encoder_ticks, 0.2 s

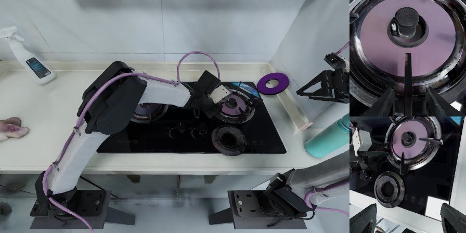R joints -45 90 85 -87 -37 -49, 259 -413 226, 41 45 -79, 17 -89 -42, 65. L joints -52 140 101 -6 7 6, 367 -204 28, 34 -64 -69, -88 -48 1, 30. Camera -63 -15 544, 60 0 -80, 0 -100 0
1540,3071,3016,1062,1623,1485,65,1455,3638,3203,1977,2130,2119,30

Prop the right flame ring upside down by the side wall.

1540,3071,3016,1062,1623,1485,66,1451,3534,3159,1923,2130,2121,31
